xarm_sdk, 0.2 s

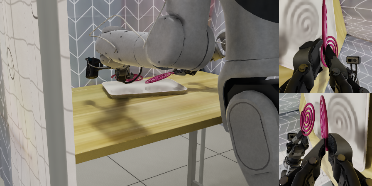R 410 -70 67, 52 70 -49, -31 -38 -87, 4. L 435 134 81, 67 -56 -49, 38 -31 87, 3. Camera -545 736 313, 80 -54 -26, -56 -83 0
right.set_servo_cartesian([410.1, -70.4, 67.4, -119.4, 0.8, -37.1])
right.set_gripper_position(26)
left.set_servo_cartesian([434.6, 134.4, 81.1, 119.2, 0.7, 50.2])
left.set_gripper_position(20)

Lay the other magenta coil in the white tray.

right.set_servo_cartesian([412.6, -71.6, 58.4, -123.3, 0.1, -37.7])
right.set_gripper_position(0)
left.set_servo_cartesian([442.5, 136.1, 67.8, 123.3, 0.0, 50.1])
left.set_gripper_position(0)
